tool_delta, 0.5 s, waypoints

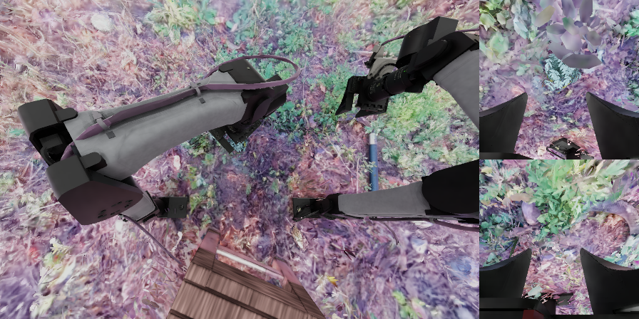R 403 437 268, 3 96 29, 99 0 -11, 73. L -1 441 168, -22 95 21, 71 1 70, 87. Camera 550, 1 98 20, 100 -1 0

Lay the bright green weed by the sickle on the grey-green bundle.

R500500500500500500499 L493504580501500501500
